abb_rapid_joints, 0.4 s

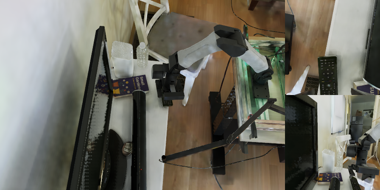R joints 6 135 90 -41 -12 -93, 442 40 101, 5 21 -98, 98 17 9, 74. Camera 507 704 1321, 4 -46 -89, -100 -7 -1
MoveAbsJ [6.2,135.3,90.2,-40.7,-12.1,-93.4], vmax, fine, tool0;
g_MoveTo 74.0;

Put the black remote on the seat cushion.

MoveAbsJ [8.2,144.0,93.1,-38.8,-12.1,-92.8], vmax, fine, tool0;
